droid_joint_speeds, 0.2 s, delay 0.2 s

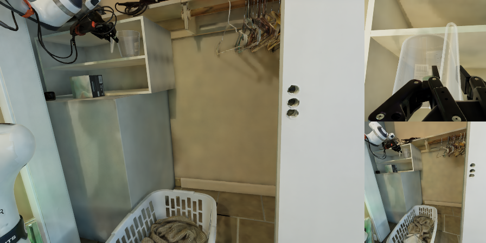R joints 63 -16 -23 -102 -32 140 32, 555 348 281, 79 28 -55, -34 94 -1, 26. Camera 78 -592 60, 68 70 -22, 70 -71 -7

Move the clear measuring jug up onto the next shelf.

[0.01, 0.00, -0.01, 0.00, 0.00, 0.01, 0.00, 1.00]
